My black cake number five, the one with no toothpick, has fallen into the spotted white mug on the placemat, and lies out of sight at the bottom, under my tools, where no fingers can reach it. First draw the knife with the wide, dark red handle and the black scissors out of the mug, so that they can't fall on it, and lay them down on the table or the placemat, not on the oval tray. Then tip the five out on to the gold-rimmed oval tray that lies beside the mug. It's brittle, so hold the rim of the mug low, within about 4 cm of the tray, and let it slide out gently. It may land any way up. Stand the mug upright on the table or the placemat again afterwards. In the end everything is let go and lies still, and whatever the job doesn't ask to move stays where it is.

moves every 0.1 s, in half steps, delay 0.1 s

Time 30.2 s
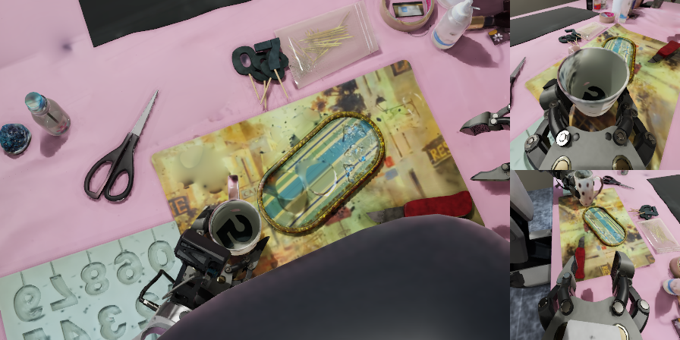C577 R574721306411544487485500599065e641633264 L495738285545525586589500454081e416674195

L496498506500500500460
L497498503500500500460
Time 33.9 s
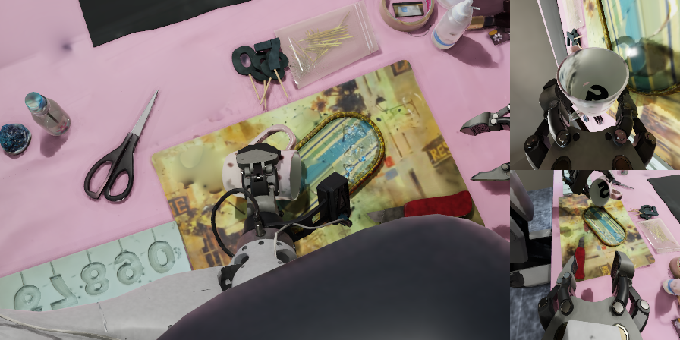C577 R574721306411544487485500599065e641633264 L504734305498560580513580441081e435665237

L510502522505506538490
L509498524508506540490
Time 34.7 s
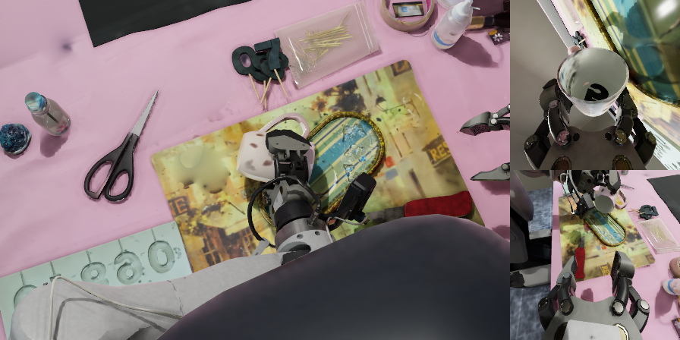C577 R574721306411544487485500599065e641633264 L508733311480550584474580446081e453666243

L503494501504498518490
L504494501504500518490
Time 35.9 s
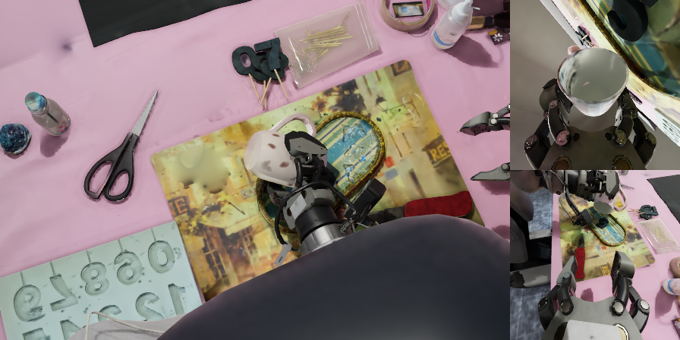C577 R574721306411544487485500599065e641633264 L511731310468539586455574449081e463677233

hold
hold
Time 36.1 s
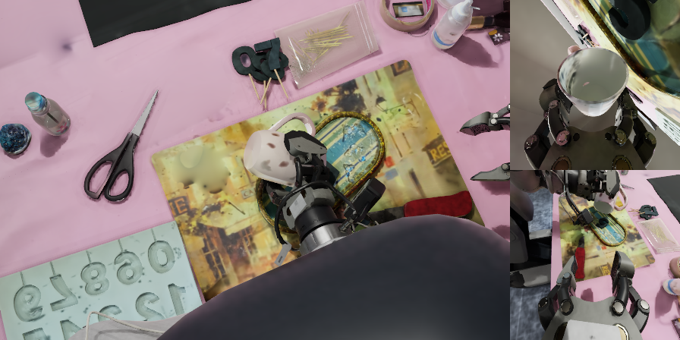C577 R574721306411544487485500599065e641633264 L511731310467539586455574450081e463677233

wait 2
L494504502497500484490
L488508502495500468490
L480506503495498462490
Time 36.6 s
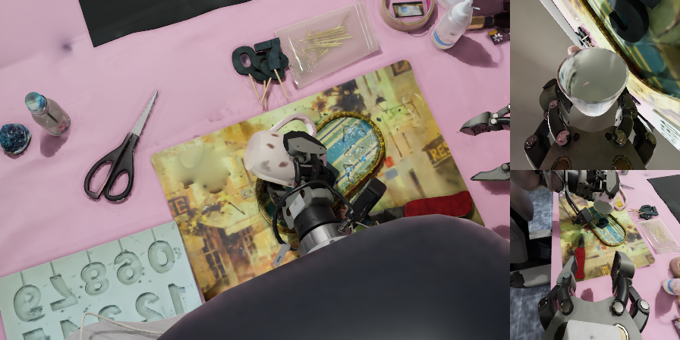C577 R574721306411544487485500599065e641633264 L511731310470542586460576449081e460677232

L477502502495498462490e440514468
L482500496495498462490e445518460
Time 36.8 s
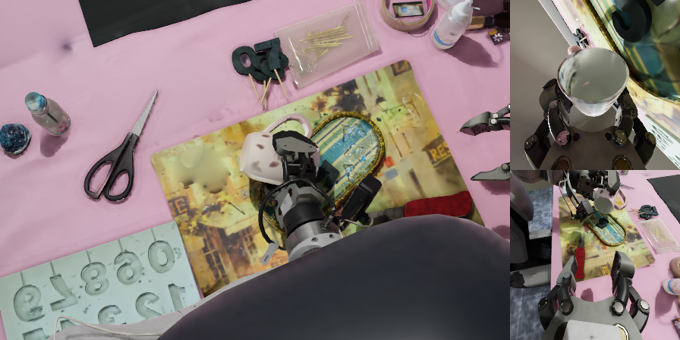C577 R574721306411544487485500599065e641633264 L509732311476547585471580447081e454678231

L481504488492494460490
L486502484492494460490
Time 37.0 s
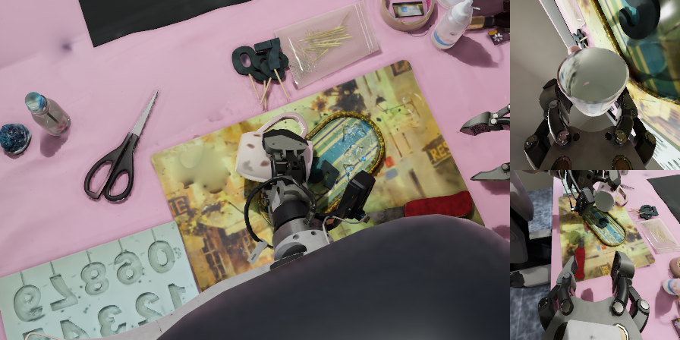C577 R574721306411544487485500599065e641633264 L507732310481551584479582446081e450679228

L488498485495494462490
L489500481495494462490
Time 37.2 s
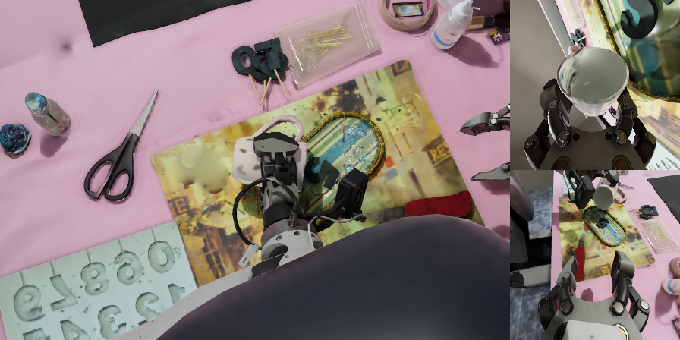C577 R574721306411544487485500599065e641633264 L506732309488556582495582443081e444680224

L488498479495494462490e457510452
L488498479497494461490e458508449
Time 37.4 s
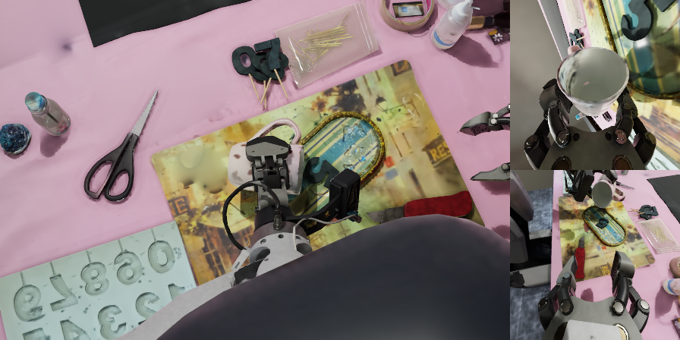C577 R574721306411544487485500599065e641633264 L505732307494559581507581442081e440680221

L488498477496494459490
L488498477497494461490
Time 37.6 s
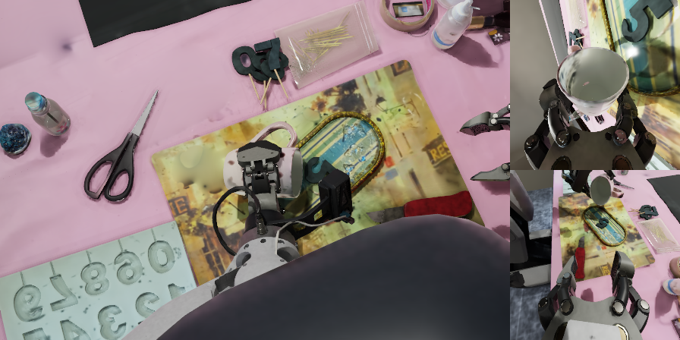C577 R574721306411544487485500599065e641633264 L504732305501560580520578441081e436681216

L486494479497492461490
L489496476497492461490
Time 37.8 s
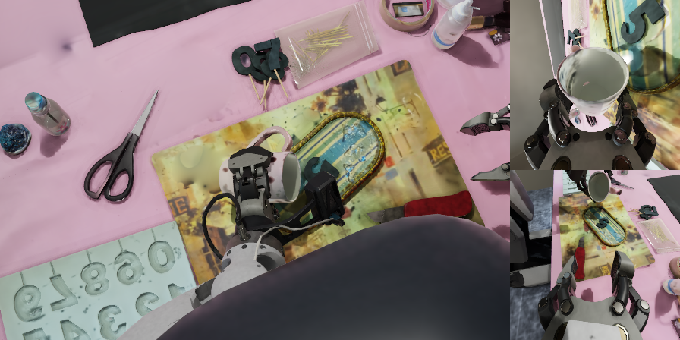C577 R574721306411544487485500599065e641633264 L503732303507560579532574441081e432681211

L488496477499494460490
L488496477499494462490
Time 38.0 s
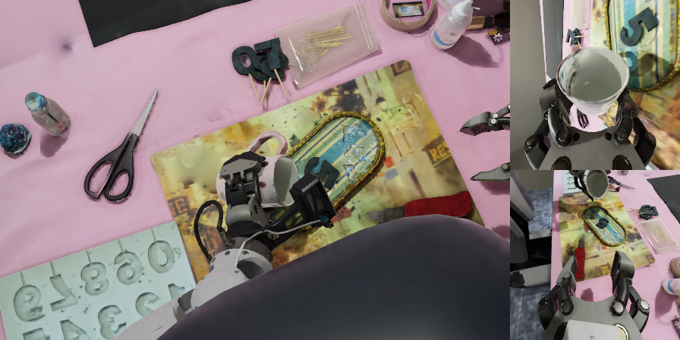C577 R574721306411544487485500599065e641633264 L502732301512560579541570441081e430681208

L486496478499492462490
L489494476499492460490
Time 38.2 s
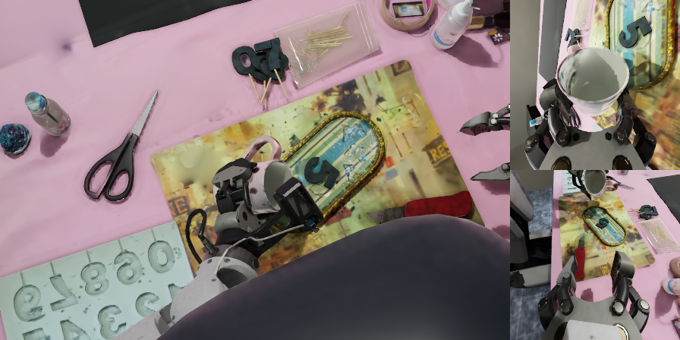C577 R574721306411544487485500599065e641633264 L500731299520557579554561442081e426680202

L488496477499494462490
L488494477501494461490
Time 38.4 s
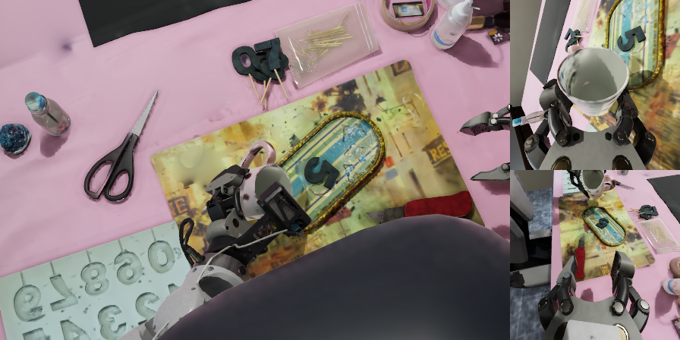C577 R574721306411544487485500599065e641633264 L500731297524555580561555443081e424680198

L488494477501492461490e488496443
L488496477501492461490e495498444
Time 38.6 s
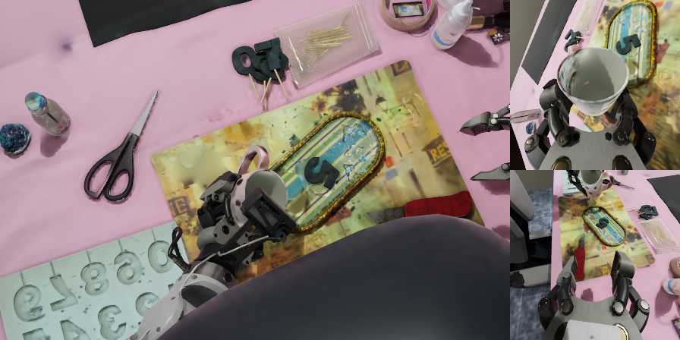C577 R574721306411544487485500599065e641633264 L499731295530551580569546444081e422679193

L488498477501492461490
L484506478503492461490
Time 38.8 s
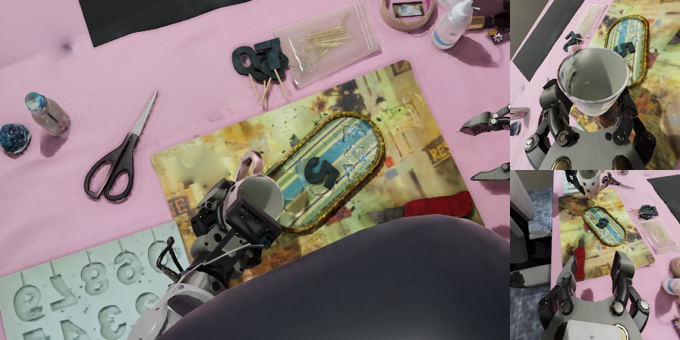C577 R574721306411544487485500599065e641633264 L498730292535546581576536446081e422679188

L484512478503492461490
L483516476502492463490
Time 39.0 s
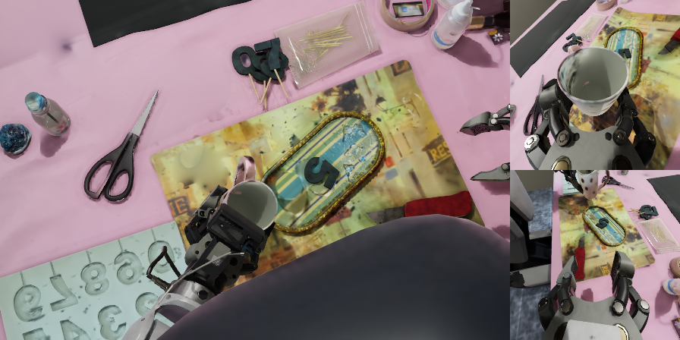C577 R574721306411544487485500599065e641633264 L497731290540538583583523449081e421678183

L484516478502492465490
L489510487501494478490
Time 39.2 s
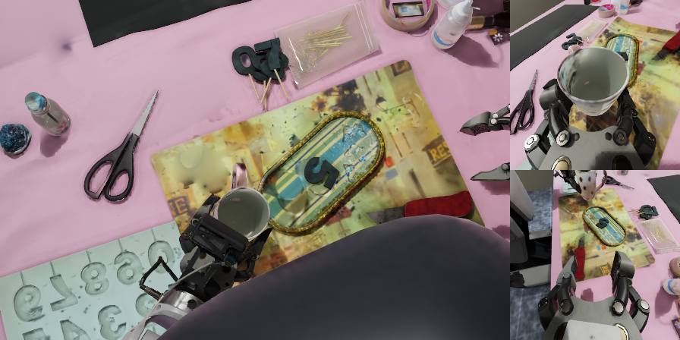C577 R574721306411544487485500599065e641633264 L496732288543534584586515451081e422678180

L490512491501496485490
L496508495504498486490
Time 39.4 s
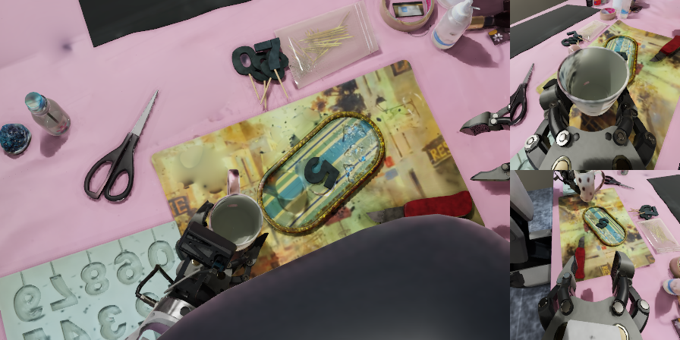C577 R574721306411544487485500599065e641633264 L494734286544529585588507453081e423679178

L495514493502498487490
L499508496501498491490
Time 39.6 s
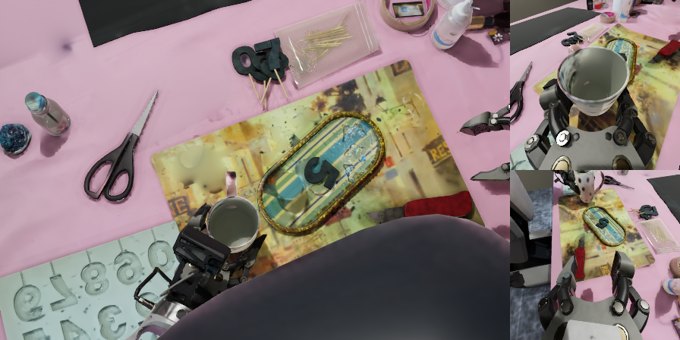C577 R574721306411544487485500599065e641633264 L494735286544526586588503453081e423679177

L497506499
L500508500
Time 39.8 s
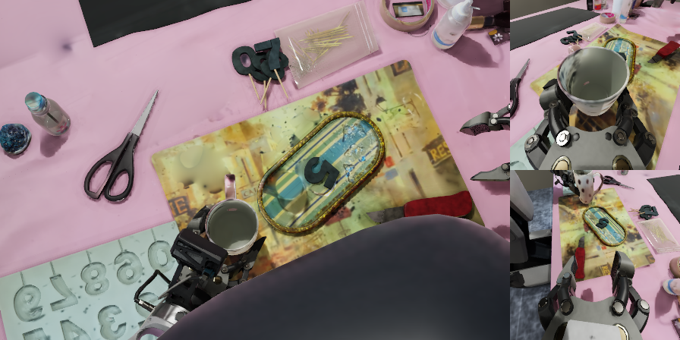C577 R574721306411544487485500599065e641633264 L494736285545526586589501453081e424679177

L501510502
L503506501
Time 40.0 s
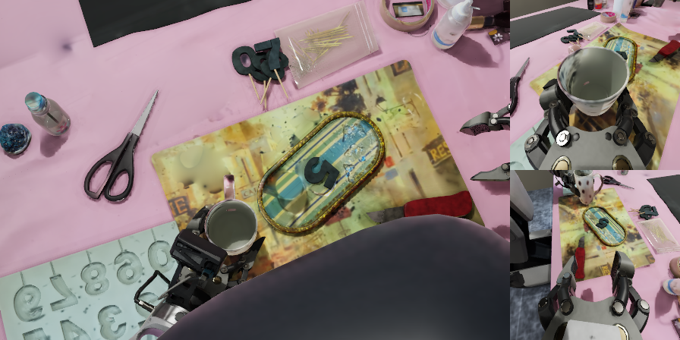C577 R574721306411544487485500599065e641633264 L493738285544525586589501454081e424680177

L503500501501500497540
L502498499501500497540
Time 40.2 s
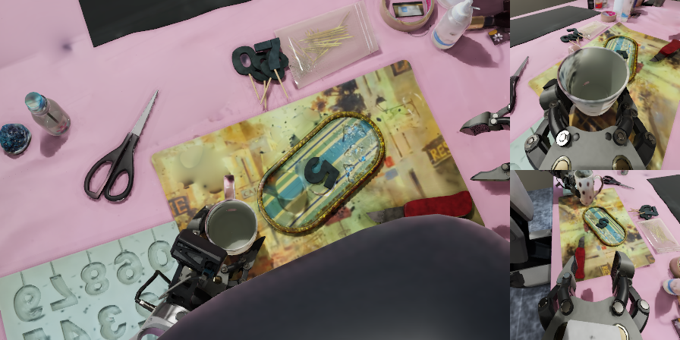C577 R574721306411544487485500599065e641633264 L494738285544525586589501454081e425680177

L502498499499500498536
L499500498499500498516
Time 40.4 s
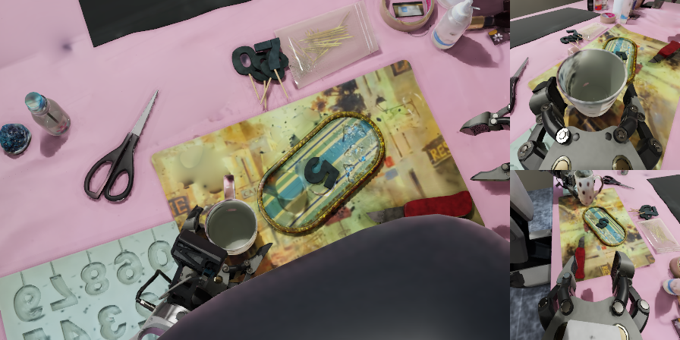C577 R574721306411544487485500599065e641633264 L494738286544524586589501454111e425680177

hold
hold
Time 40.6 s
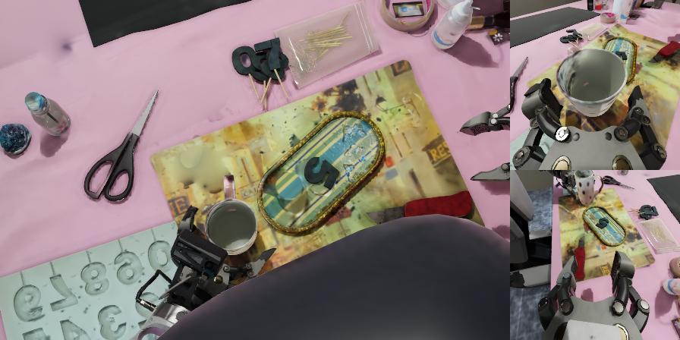C577 R574721306411544487485500599065e641633264 L494738286545524586589500454120e425680177

hold
hold
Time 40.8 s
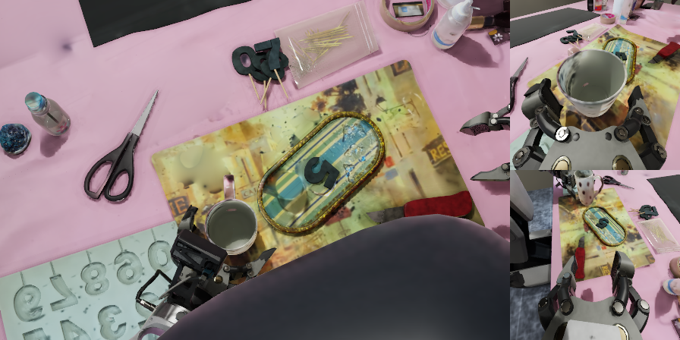C577 R574721306411544487485500599065e641633264 L494738286545524586589500454120e425680177

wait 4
L484472467
L466444436
L459432419
